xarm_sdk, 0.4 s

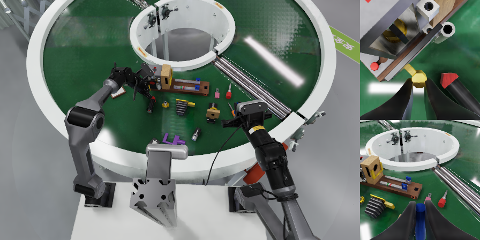R 253 -227 292, 91 22 -36, 25 -97 4, 11. L 471 142 73, 36 -26 -90, -74 -66 -10, 14. Camera -145 -39 921, 47 1 -88, 4 -100 1
right.set_servo_cartesian([253.2, -227.4, 292.2, 174.4, -68.9, 19.8])
right.set_gripper_position(98)
left.set_servo_cartesian([470.8, 142.2, 72.9, -173.5, -25.5, -51.1])
left.set_gripper_position(116)

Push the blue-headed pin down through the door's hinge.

right.set_servo_cartesian([253.2, -227.4, 292.1, 174.7, -68.8, 19.5])
right.set_gripper_position(0)
left.set_servo_cartesian([473.6, 142.7, 69.3, -173.8, -25.0, -51.2])
left.set_gripper_position(0)
